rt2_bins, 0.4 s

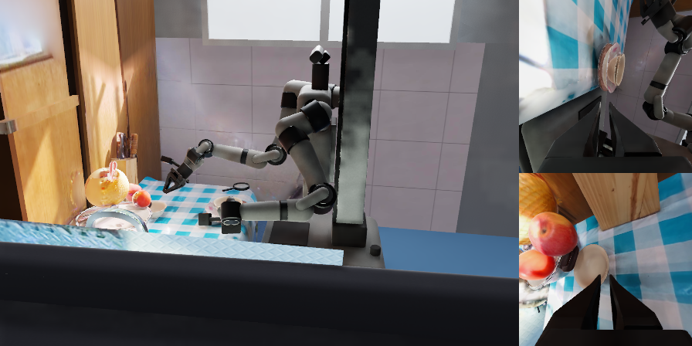R 633 -13 87, 65 35 -68, -3 -88 -48, 14. L 321 206 87, 19 -89 -41, 9 -40 91, 13. Base. Camera -10 1772 842, 14 -93 -34, -99 -14 0

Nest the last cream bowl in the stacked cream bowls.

0 136 128 130 127 127 120 211 128 128 128 128 128 128 216 128 128 128
